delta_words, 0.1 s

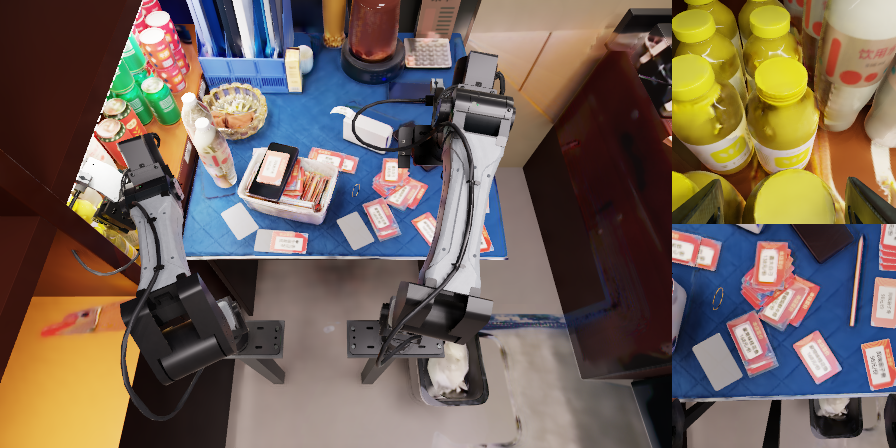R 181 571 443, 0 89 45, 100 1 -1, 98. L -452 663 388, -86 50 12, 14 1 99, 60. Camera 869, 1 88 47, 100 -1 0

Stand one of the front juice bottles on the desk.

R right 0 L right 1 down 9 away 4 cw 2 tipright 1 open 1
